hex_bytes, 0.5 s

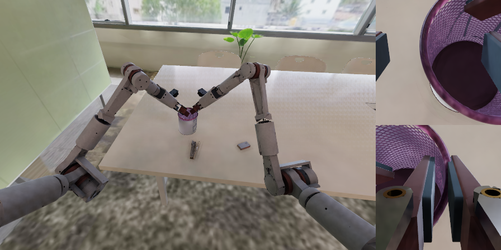R 28 425 612, -46 76 45, 70 0 72, 8. L -27 427 609, 45 77 44, 71 -1 -71, 61. Base. Head 0 40. Camera 569, 0 64 77, 100 0 0

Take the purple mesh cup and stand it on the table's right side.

70F9627377917FE867FFF81485766E81081780100B801800803800800
